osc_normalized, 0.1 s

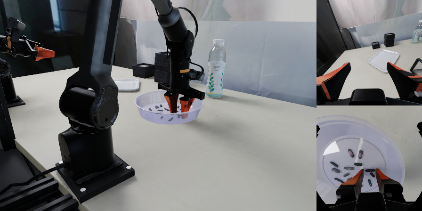R 337 -246 16, 1 0 -100, 1 -100 0, 37. L 170 294 177, 98 3 -21, -1 -98 -17, 100. Camera -194 -637 289, 69 63 -36, 67 -74 0

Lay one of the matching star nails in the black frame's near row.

[0.001, 0.001, -0.003, 0.000, 0.000, 0.000, 0.24, 0.000, 0.000, 0.000, 0.000, 0.000, 0.000, -1.00]
